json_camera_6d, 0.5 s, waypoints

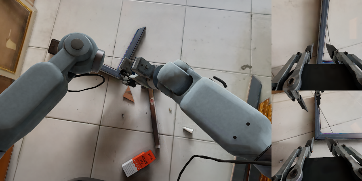R -56 -71 713, -55 -14 82, 41 -90 12, 43. L -183 -105 709, -16 -6 99, 33 -94 0, 44. Camera 737, -2 -21 -98
{"right": {"position": [-0.056, -0.071, 0.713], "rotation": [-0.729, -0.404, -0.553, 0.409, -0.904, 0.121], "gripper": 0.043}, "left": {"position": [-0.183, -0.105, 0.709], "rotation": [-0.930, -0.326, -0.168, 0.331, -0.944, 0.000], "gripper": 0.044}}

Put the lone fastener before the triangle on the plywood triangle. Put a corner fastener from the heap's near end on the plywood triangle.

{"right": {"position": [0.106, 0.013, 0.666], "rotation": [-0.879, -0.400, -0.261, 0.373, -0.916, 0.149], "gripper": 0.014}, "left": {"position": [-0.074, 0.052, 0.668], "rotation": [-0.999, -0.035, -0.017, 0.031, -0.986, 0.166], "gripper": 0.020}}
